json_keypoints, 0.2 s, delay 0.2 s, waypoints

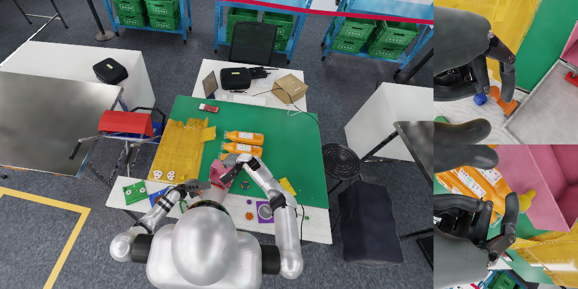R 486 -78 204, 5 8 -100, 35 93 9, 28, tips 18 103 118, 9 130 139, -4 97 79, -24 102 82, -45 98 76. L 380 90 84, -8 -45 -89, -95 30 -7, 24, tips 3 -105 117, -4 -128 140, -11 -95 78, -31 -98 78, -52 -94 71. Camera -85 -23 1341, 54 2 -84, 8 -100 3
{"right": {"points": [480.2, -87.5, 323.2, 477.9, -100.7, 201.5, 494.7, -56.2, 205.8], "thumb": [17.9, 103.1, 118.3], "index": [8.6, 130.0, 138.5], "middle": [-4.2, 96.9, 78.6], "ring": [-23.8, 102.0, 82.2], "little": [-45.2, 98.5, 75.7]}, "left": {"points": [389.0, 143.3, 191.2, 359.0, 96.1, 82.8, 400.9, 83.1, 85.8], "thumb": [2.7, -105.2, 116.5], "index": [-3.9, -127.8, 140.5], "middle": [-11.4, -95.3, 77.7], "ring": [-30.9, -98.3, 78.2], "little": [-51.6, -94.1, 71.3]}}

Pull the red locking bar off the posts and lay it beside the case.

{"right": {"points": [397.2, -154.7, 263.2, 392.0, -171.9, 141.3, 411.2, -119.6, 146.0], "thumb": [17.1, 101.3, 120.3], "index": [8.5, 131.0, 138.9]}, "left": {"points": [347.6, 51.8, 156.4, 305.4, 28.9, 43.6, 346.6, 0.8, 44.9]}}
